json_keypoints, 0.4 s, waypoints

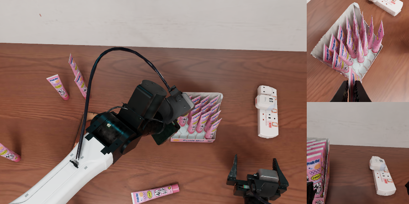R 242 -267 196, 99 -12 -6, -11 -98 15, 96. L 343 -45 249, 43 -56 -71, -83 -56 -6, 6. Camera 75 -4 878, 44 2 -90, 4 -100 0
{"right": {"points": [123.2, -252.8, 203.4, 248.5, -210.7, 187.2, 235.6, -324.2, 204.6]}, "left": {"points": [291.5, 21.6, 334.5, 332.2, -52.6, 248.4, 353.5, -38.2, 249.9]}}

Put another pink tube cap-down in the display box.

{"right": {"points": [123.2, -252.8, 203.3, 248.4, -210.4, 187.3, 235.7, -324.0, 204.6]}, "left": {"points": [333.0, 7.8, 322.1, 365.1, -68.4, 234.6, 382.9, -59.3, 235.5]}}
